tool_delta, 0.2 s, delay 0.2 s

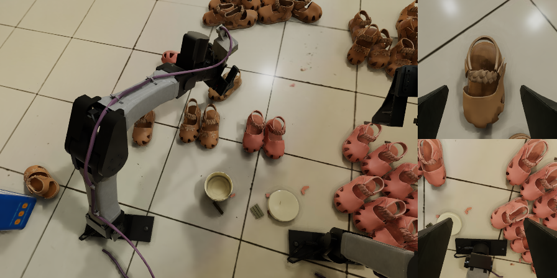R 363 403 185, 1 88 47, 100 2 -7, 86. L 18 610 450, 65 56 51, 62 0 -78, 86. Camera 707, -5 94 34, 100 5 0

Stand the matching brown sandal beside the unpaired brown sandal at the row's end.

R500500500500500500501 L502489537502500500501
